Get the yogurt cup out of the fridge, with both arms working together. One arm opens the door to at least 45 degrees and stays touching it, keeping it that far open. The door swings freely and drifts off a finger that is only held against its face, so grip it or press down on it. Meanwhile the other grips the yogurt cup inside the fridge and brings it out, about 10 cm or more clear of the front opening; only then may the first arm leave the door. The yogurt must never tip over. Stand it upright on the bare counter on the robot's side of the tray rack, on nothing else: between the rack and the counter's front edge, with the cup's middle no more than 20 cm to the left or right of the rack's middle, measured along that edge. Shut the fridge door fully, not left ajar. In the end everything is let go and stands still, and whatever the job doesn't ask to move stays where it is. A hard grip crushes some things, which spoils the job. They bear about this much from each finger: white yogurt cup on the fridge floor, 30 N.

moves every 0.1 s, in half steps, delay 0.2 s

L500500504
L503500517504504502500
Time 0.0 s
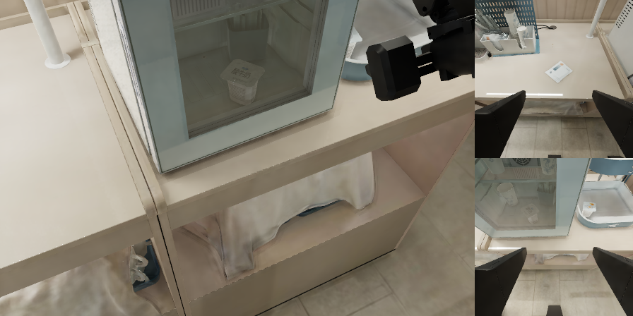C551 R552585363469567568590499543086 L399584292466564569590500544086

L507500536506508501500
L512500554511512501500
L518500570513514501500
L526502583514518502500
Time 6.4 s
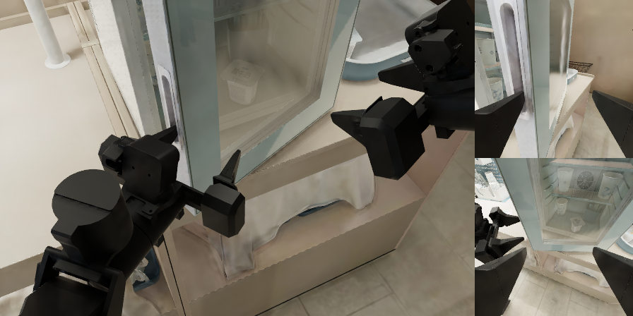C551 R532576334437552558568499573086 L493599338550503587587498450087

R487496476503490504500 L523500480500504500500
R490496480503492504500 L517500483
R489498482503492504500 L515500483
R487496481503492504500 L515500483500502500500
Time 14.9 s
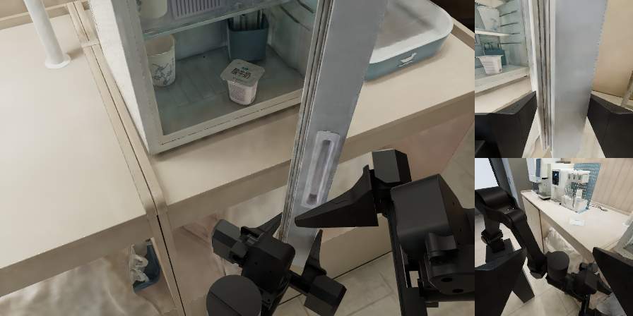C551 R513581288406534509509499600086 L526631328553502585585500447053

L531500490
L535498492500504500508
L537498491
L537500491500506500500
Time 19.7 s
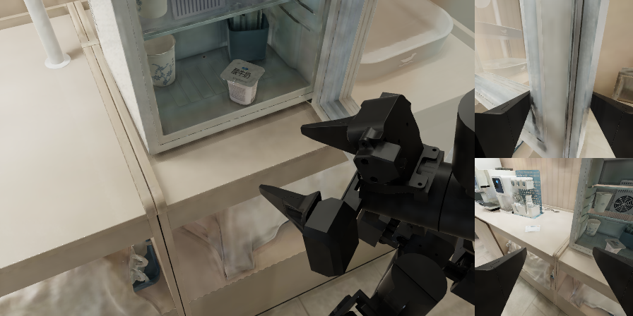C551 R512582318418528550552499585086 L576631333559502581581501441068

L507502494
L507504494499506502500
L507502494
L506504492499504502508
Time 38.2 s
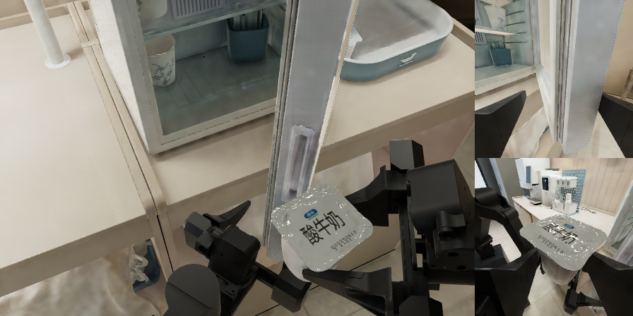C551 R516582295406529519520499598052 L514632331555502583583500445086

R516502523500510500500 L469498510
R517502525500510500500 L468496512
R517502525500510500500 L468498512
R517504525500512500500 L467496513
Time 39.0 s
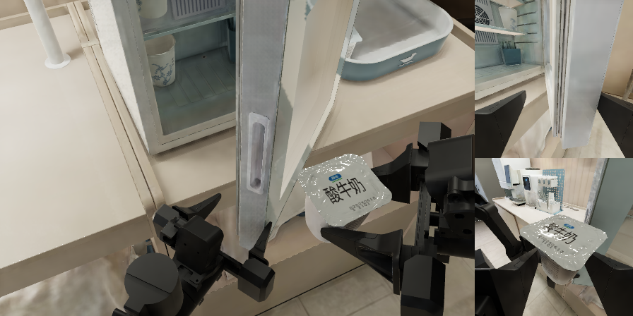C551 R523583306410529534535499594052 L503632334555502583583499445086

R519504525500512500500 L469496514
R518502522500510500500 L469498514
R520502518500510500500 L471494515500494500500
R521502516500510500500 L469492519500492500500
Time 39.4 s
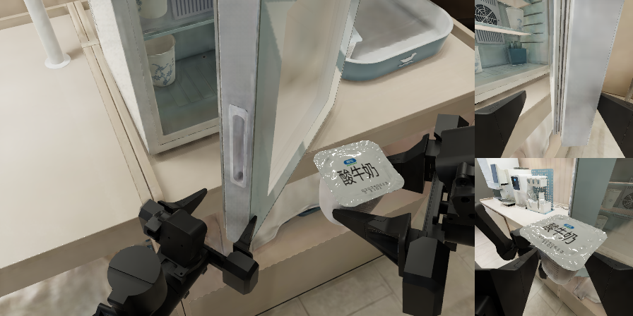C551 R527584310413529541542499591052 L497632336554503584584499446086

R522502519500512500500 L469494519500490500500
R523502522500512500500 L468492521503490499500
R522502519502512501500 L474492519503492499500
R520502518502512501500 L472494518500492500500
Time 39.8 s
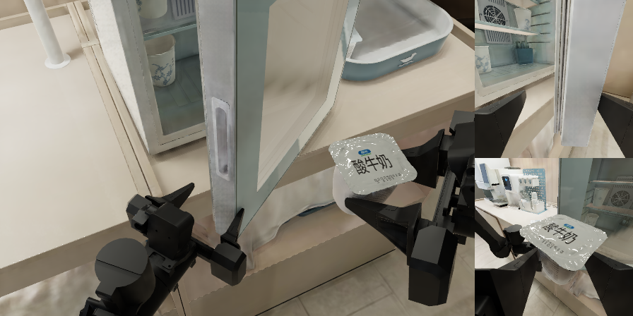C551 R531584314417529547549499587052 L492631340550503586586499450086

R522502519500512500500 L472494518500490500500
R523502522500514500500 L469492519500490500500
R523502522500514500500 L468494521500490500500
R519502520500512500500 L472494518500490500500
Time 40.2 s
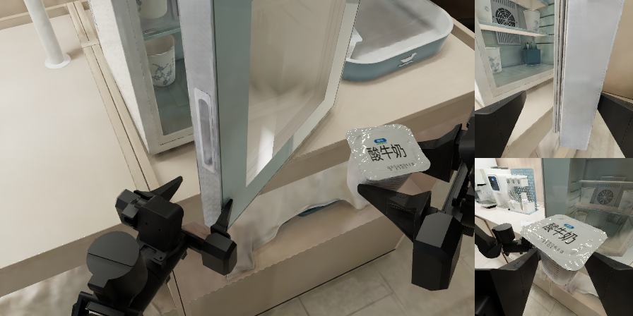C551 R536585318421529554557499582052 L488630343546503589589499454086

R520504523500512500500 L472492518501490498500
R518502522500512500500 L469494519500490500500
R518504524500514500500 L468492521502490501500
R518502524500514500500 L468494521502490501500
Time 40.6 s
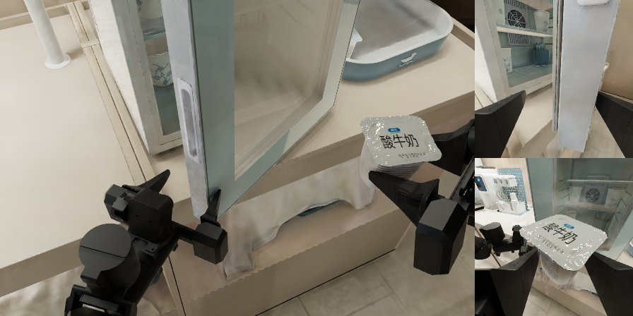C551 R540585322426529561564499577052 L483630346541503591591499459086

R518502522500512500500 L472494518501490498500
R520502523500512500500 L472496518500492500500
R521504521500512500500 L472496522500494500500
R521502521500514500500 L471496524500494500500
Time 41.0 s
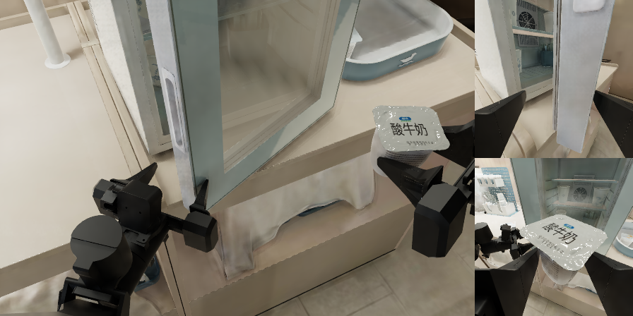C551 R544586327432529567570499571052 L479629349536502593593499464086

R521502521502514501500 L472496522500492500500
R520500518502512501500 L475498519500492500500
R522504519500512500500 L476496522502494501500
R521502516500512500500 L476496524
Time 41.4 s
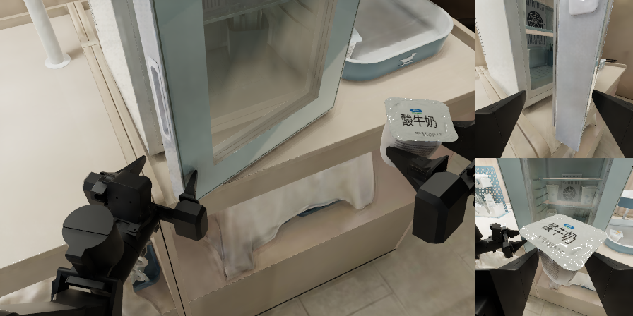C551 R548587331439529574577499564052 L474629353533503595595499467086

R521502516500512500500 L474496523500496500500
R518502513500510500500 L480498519501496498500
R518502513500510500500 L481498518501494498500
R513502510500506500500 L482498514
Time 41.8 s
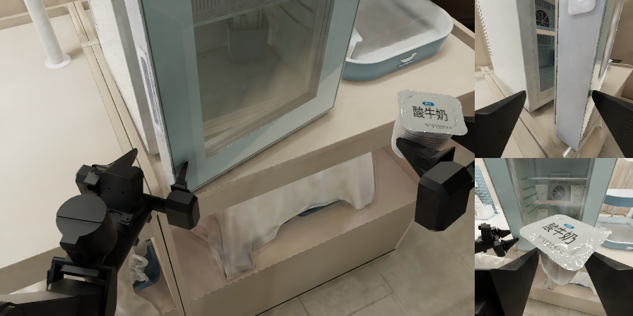C551 R552587334445529578582499558052 L470629357530503595595499470086

R512502508500506500500 L485496513
R514500509500508500500 L485496513
R512502508500506500500 L484496515500496500500
R512500508502506501500 L485496513
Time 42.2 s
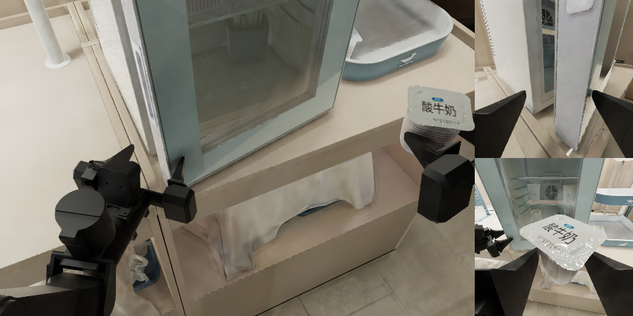C551 R555588335448529581584499554052 L468629360529502596596499471086

R512502508500506500500 L486496511
R509500504500504500500 L487498509
R509500504500504500500 L487498509
R506500505500504500500 L487496509500496500500
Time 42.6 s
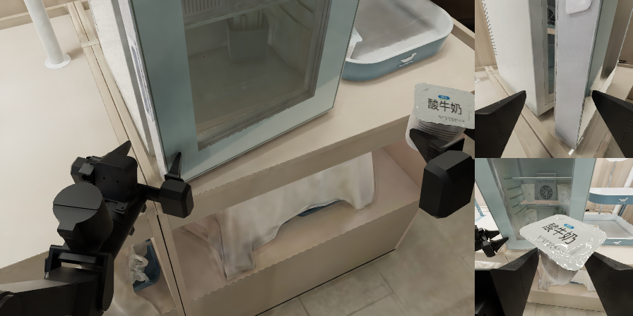C551 R557588337452529583587499550052 L467629362528503596596499472086

R508500506 L489496508
R506500505500504500500 L489498510
R509502504 L489498510
R507502503500504500500 L489498510502496501500
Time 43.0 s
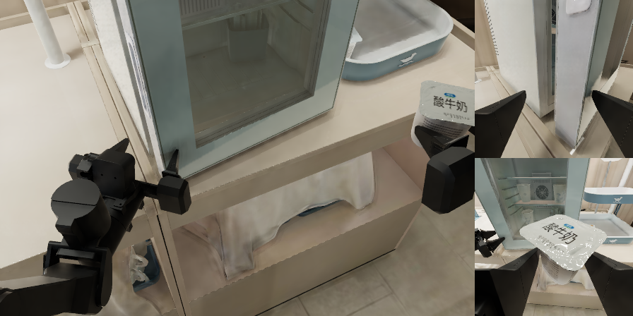C551 R559588338454529584587500548052 L466629363528503596596499472086

R508500506501506498500 L489498510
R507500503 L487496509
R509500504502504501500 L489496508
R506500505502504501500 L489496508
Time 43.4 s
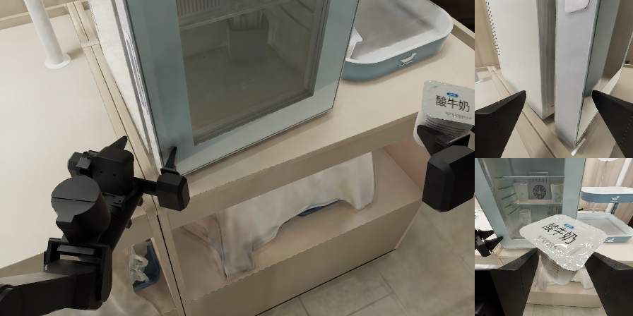C551 R560588339457529586589499545052 L465630365527502596596499473086

R503500504 L490498507
L491498505
L495498502
L493496501
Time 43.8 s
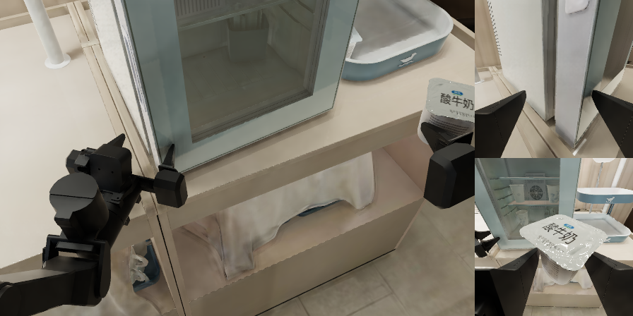C551 R561589339458528586590499544052 L464630366526503596596499474086

L493496501
L493496501
L495498502
hold
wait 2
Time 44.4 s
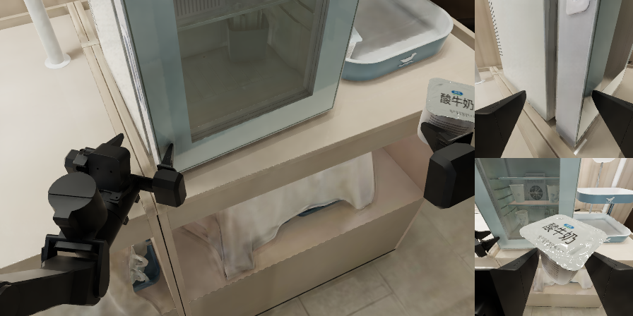C551 R561588339458528586590499544052 L464629366526502597597499474086

hold
L498498504
L497500505
L497502507
L496502509
L496504509
L497502507
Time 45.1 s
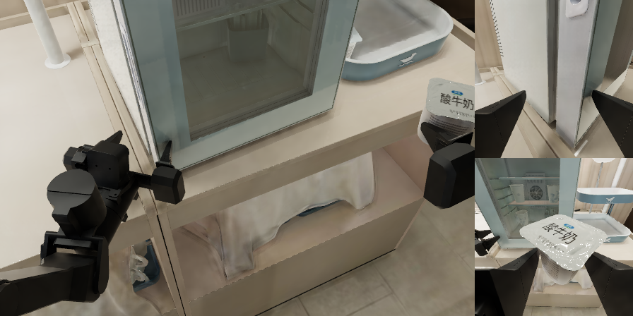C551 R561588339458528586590499544052 L463629367526502597597499474086

L495500506
L497502507
L496502509
L498502510
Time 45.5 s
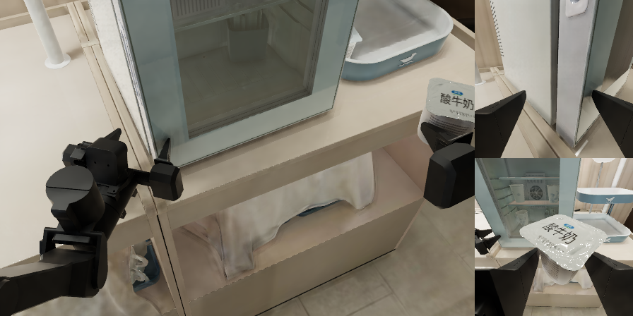C551 R561588339458528586590499544052 L462629369527502596596499473086

L500500500500500500500
L500500500500500500500
L499452506512498499500
L501450507512500499500
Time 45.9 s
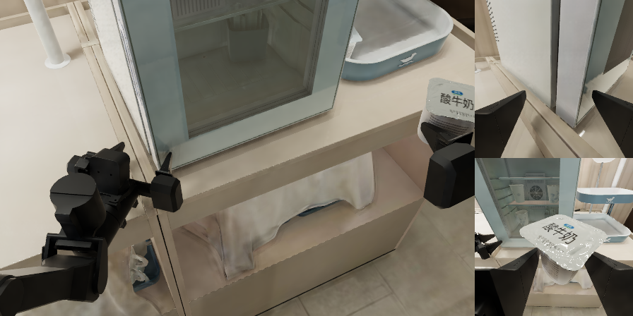C551 R561588339458528586590499544052 L461640367527511596596497473086

L498480486
L496474471
L497450450
L496432437
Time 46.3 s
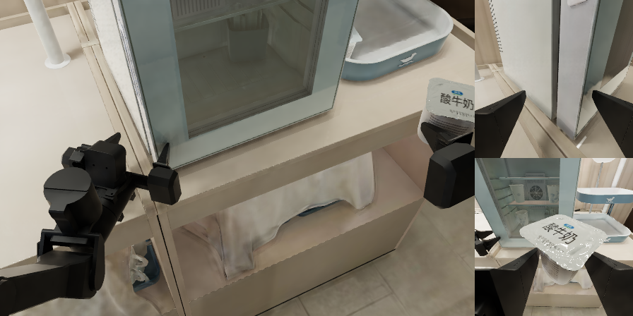C551 R561588339458528586590499544052 L461629366527505596596499473086

L495426429
L498426428
L498460457
L500488487
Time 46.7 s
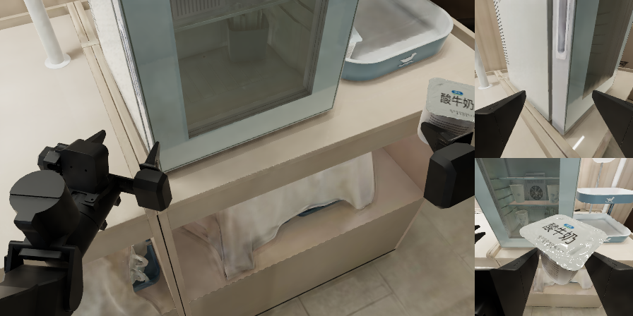C551 R561588339458528586590499544052 L461614353527504596596499473086

hold
hold
hold
hold
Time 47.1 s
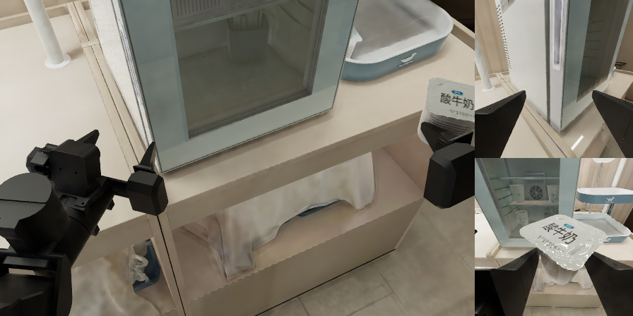C551 R561588339458528586590499544052 L461612352527504596596499473086

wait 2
R501500503
R501496512500502500500
R498494523500504500500
R497490536500506500500
R497492549500508500500
R498490561500512500500
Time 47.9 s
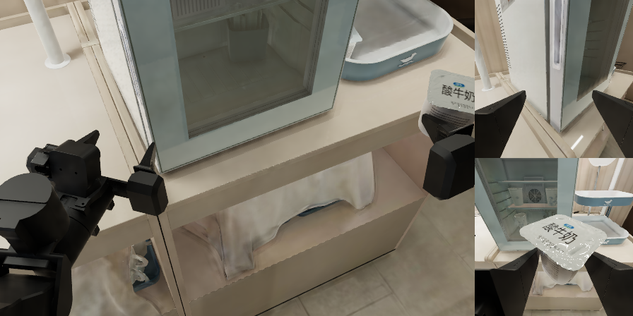C551 R561587343460527587591499542052 L461612352527504596596499473086

R498492570500512500500
R502496580500514500500
R503504592500514500500
R506512600500516500500
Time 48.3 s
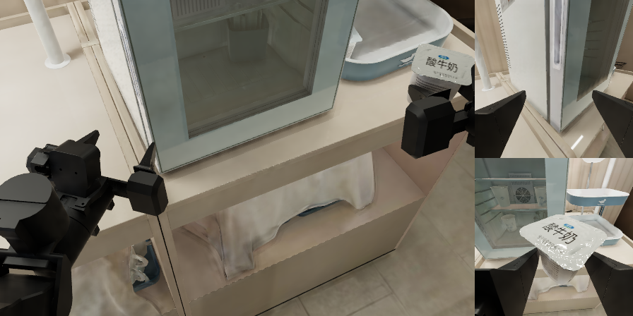C551 R561587357468529590594498534052 L461612352527504596596499473086

R509520604500516500500
R516528607502518501500
R520540609500518500500
R526550609499518502500
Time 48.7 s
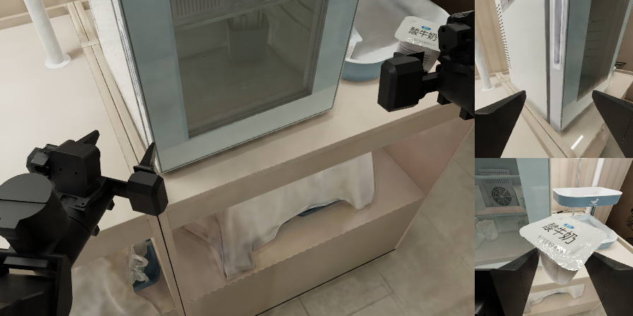C551 R562591378478529593597498524052 L461613352527504596596499473086

R531562605499518502500
R535570600502516501500
R541576592500516500500
R545582583500516500500
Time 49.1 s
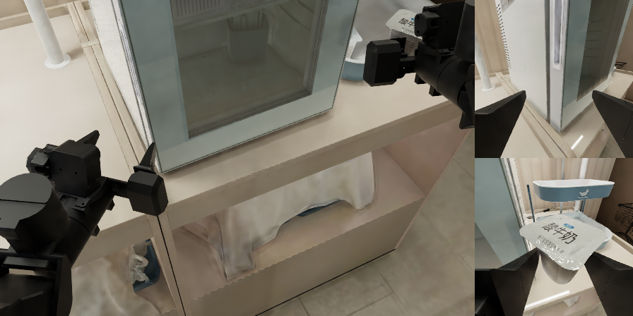C551 R568604399489530595599499512052 L461613352527504596596499473086

R546586572500516500500
R548588562502516501500
R545586550502514501500
R545578541500514500500
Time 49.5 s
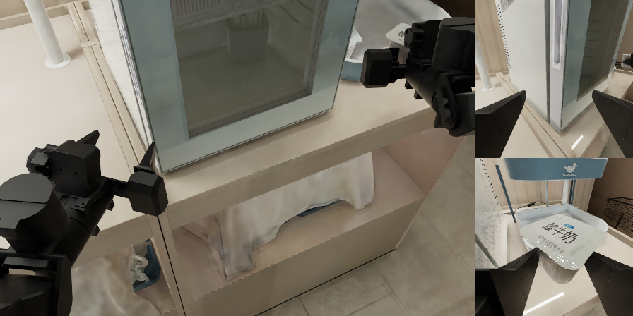C551 R578622413500530595600499501052 L461613352527504596596499473086

R540572532500512500500
R535562525500510500500
R528554515500508500500
R520538509
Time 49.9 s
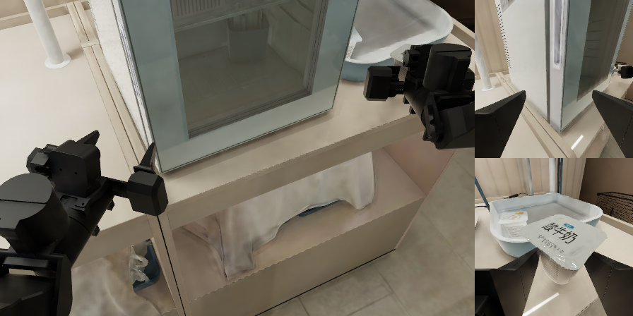C551 R586637420507530595600498493052 L461613352527504596596499473086

R513520506
R505506503
hold
hold
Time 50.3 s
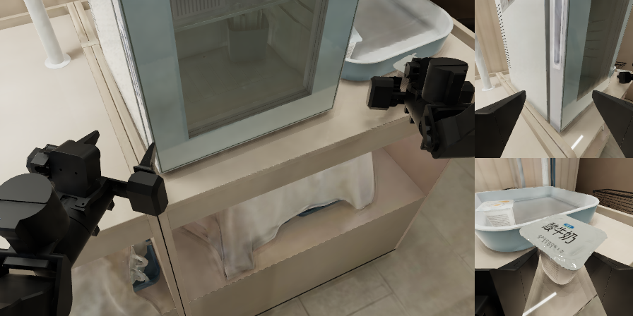C551 R589642421510530595599498490052 L461613352527504596596499473086

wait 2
R500504500
R500508500
R500510500
R500510500
R500506500
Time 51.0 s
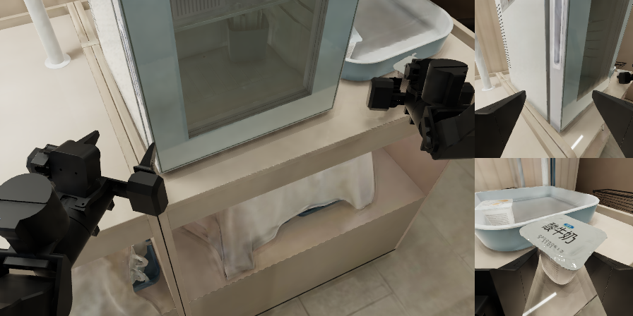C551 R589643421510530595599498490052 L461613352527504596596499473086

R500506500
R500506500
R500508500
R500508500
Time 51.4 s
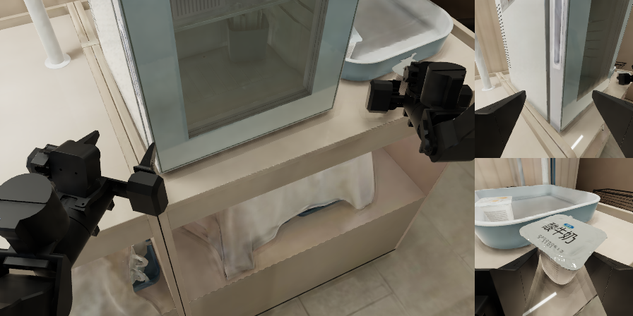C551 R589645421510530595599498490052 L461613352527504596596499473086

R500508500
R500506500
R500504500
R500508500
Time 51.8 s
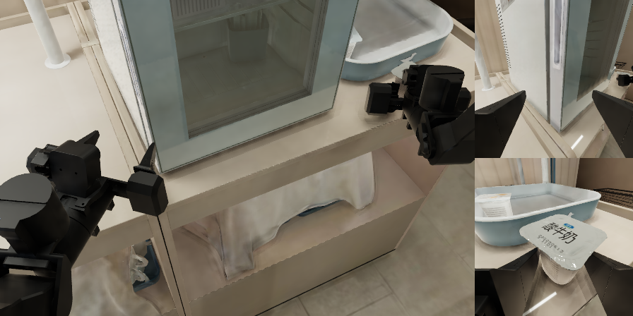C551 R589646421510530595599498490052 L461613352527504596596499473086

R500508500
R500500500
R500500500
hold
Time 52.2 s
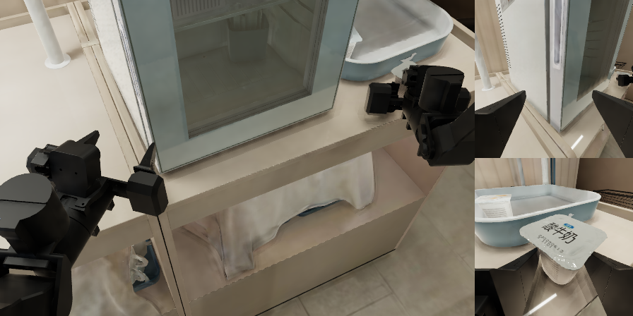C551 R589646421510529595599499490052 L461613352527504596596499473086

hold
hold
R500502500502500501535
R500500500502500501535
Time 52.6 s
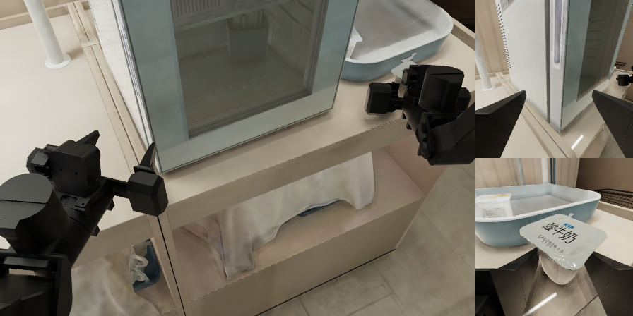C551 R589646421510530595599498490052 L461613352527504596596499473086

R500500500500500500523
hold
hold
hold
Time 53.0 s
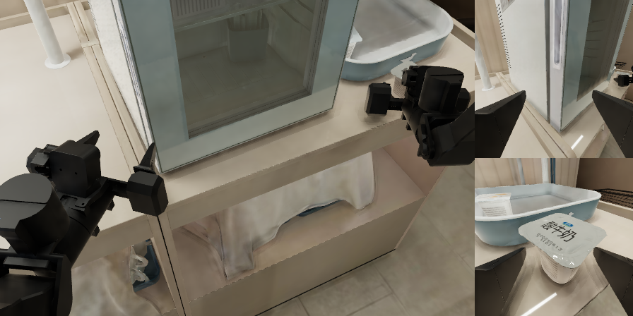C551 R589647421510530595599498490086 L461613352527504596596499473086

hold
hold
R500492487
R498484475
R495472454
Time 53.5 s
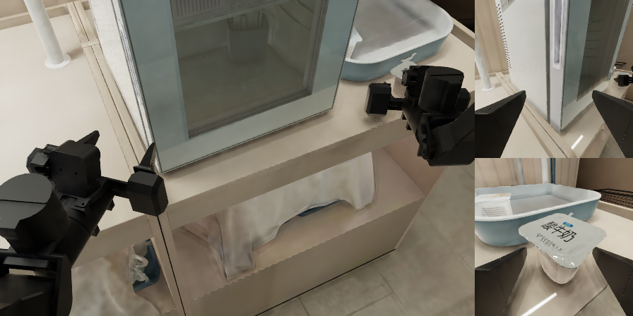C551 R589646420510530595599498490086 L461613352527504596596499473086

R496462438
R494454429
R493452426
R495460436
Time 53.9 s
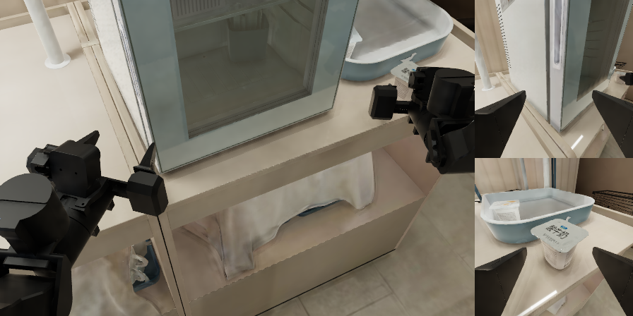C551 R588638409509529595600499491086 L461613352527504596596499473086

R497466446
R498482471
R501496489
hold
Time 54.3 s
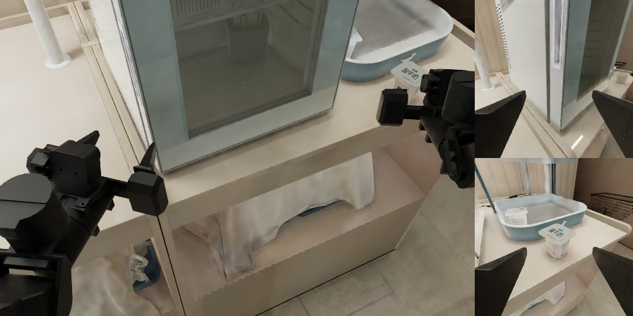C551 R587631399509529595600499491086 L461613352527504596596499473086

hold
hold
hold
hold
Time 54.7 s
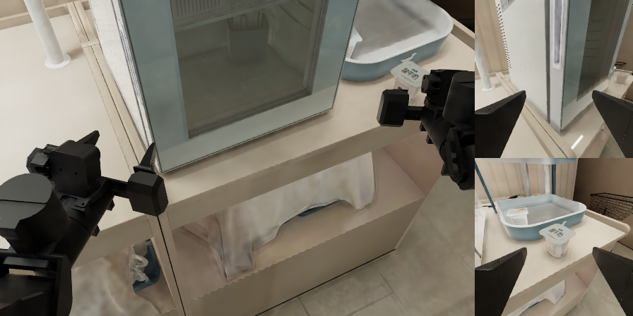C551 R587631399509529595600499491086 L461613352527504596596499473086

hold
hold
hold
hold
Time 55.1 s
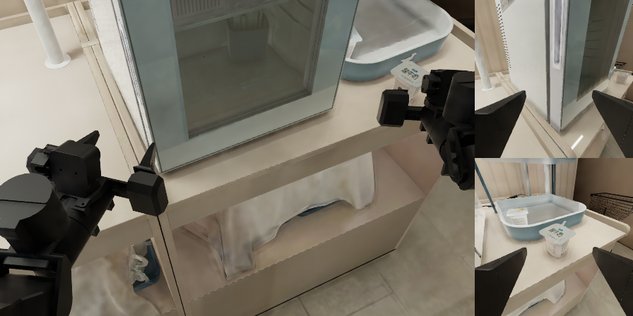C551 R587631399509529595600499491086 L461613352527504596596499473086

hold
hold
hold
hold
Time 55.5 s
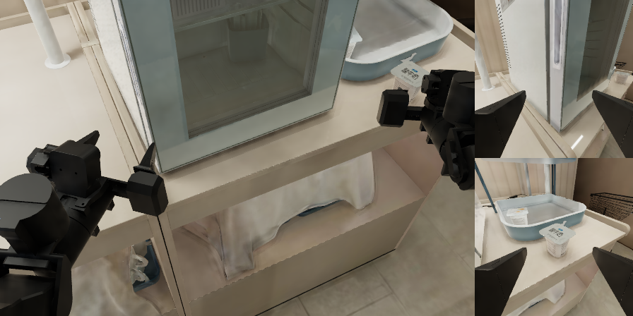C551 R587631399509529595600499491086 L461613352527504596596499473086

done
